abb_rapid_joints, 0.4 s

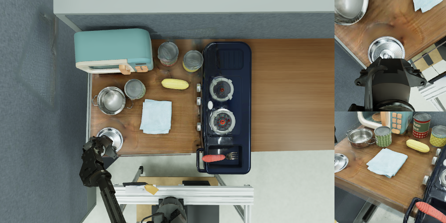R joints 40 11 25 4 51 77, 228 204 47, -2 1 -100, -63 -78 0, 35. Camera 348 -10 748, -2 2 -100, -2 -100 -2
MoveAbsJ [39.9,11.3,25.3,3.6,51.4,76.7], vmax, fine, tool0;
g_MoveTo 35.3;

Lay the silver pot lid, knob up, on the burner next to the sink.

MoveAbsJ [40.8,12.8,24.6,2.6,49.8,76.4], vmax, fine, tool0;
g_MoveTo 36.2;
